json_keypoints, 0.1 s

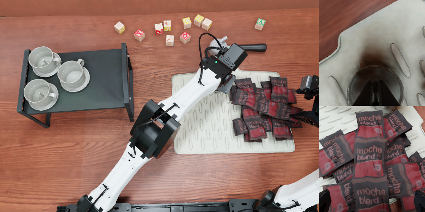R 300 -369 138, 26 58 -77, 91 -41 -1, 83. L 437 -157 32, 34 -18 -92, -49 -87 -1, 6. Camera 25 36 895, 35 2 -94, -3 -100 -3
{"right": {"points": [269.4, -439.5, 230.5, 253.4, -348.1, 138.7, 346.8, -390.6, 137.5]}, "left": {"points": [396.8, -135.5, 143.1, 430.7, -168.2, 32.0, 443.6, -145.4, 32.3]}}

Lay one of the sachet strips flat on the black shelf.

{"right": {"points": [269.3, -439.5, 230.5, 253.8, -348.3, 138.6, 346.5, -390.5, 137.6]}, "left": {"points": [397.3, -135.5, 153.2, 433.8, -166.5, 42.7, 443.6, -149.1, 42.9]}}
